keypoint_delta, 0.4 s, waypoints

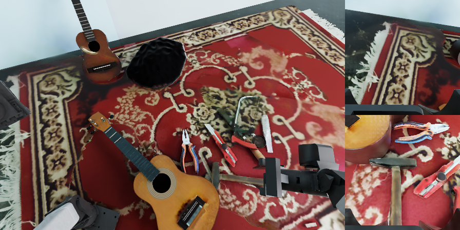R 291 598 66, -59 78 20, 15 -14 98, 52. L -455 430 217, -43 65 62, 82 0 57, 51. Camera 654, 0 89 45, 100 0 0

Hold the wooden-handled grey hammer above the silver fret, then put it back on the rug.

R493533507494491470497511480 L500500500503500502496500497
